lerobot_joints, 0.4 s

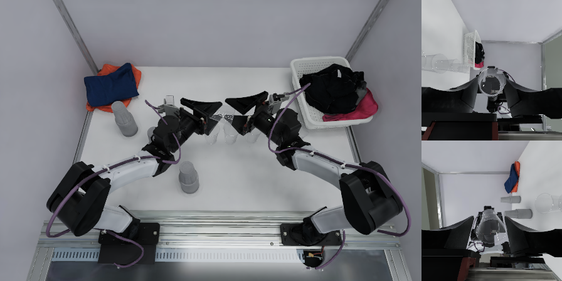R joints 29 83 41 41 -16 90, 340 -29 272, 71 70 -4, -4 -2 -100, 83. L joints -37 80 38 41 -1 -89, 333 14 268, 81 -59 -4, 3 -2 100, 56. Camera -150 36 951, 48 0 -88, 1 -100 0
{"right_j1.pos": 28.6, "right_j2.pos": 83.3, "right_j3.pos": 40.7, "right_j4.pos": 40.8, "right_j5.pos": -15.9, "right_j6.pos": 89.6, "right_grip.pos": 92, "left_j1.pos": -36.7, "left_j2.pos": 80.3, "left_j3.pos": 38.2, "left_j4.pos": 40.5, "left_j5.pos": -1.3, "left_j6.pos": -89.2, "left_grip.pos": 62}

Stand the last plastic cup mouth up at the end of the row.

{"right_j1.pos": 29.5, "right_j2.pos": 83.2, "right_j3.pos": 40.6, "right_j4.pos": 41.8, "right_j5.pos": -15.6, "right_j6.pos": 89.3, "right_grip.pos": 83, "left_j1.pos": -36.4, "left_j2.pos": 80.2, "left_j3.pos": 38.3, "left_j4.pos": 41.5, "left_j5.pos": -2.0, "left_j6.pos": -89.2, "left_grip.pos": 60}
